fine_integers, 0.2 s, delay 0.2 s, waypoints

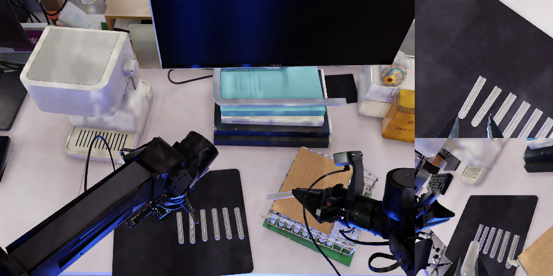R 319 -137 194, 49 80 -36, 45 -58 -68, 10. L 337 106 118, 25 12 -96, 61 -79 6, 21. Camera 3 -1 866, 54 4 -84, 2 -100 -4
31877,-13708,19433,-20240,-2118,-8536,1025,33681,10562,11781,-29049,-10134,-4417,2130

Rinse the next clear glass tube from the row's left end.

31234,-16906,19461,-20869,-3600,-8216,320,33059,10184,10626,-29555,-9060,-4266,2022
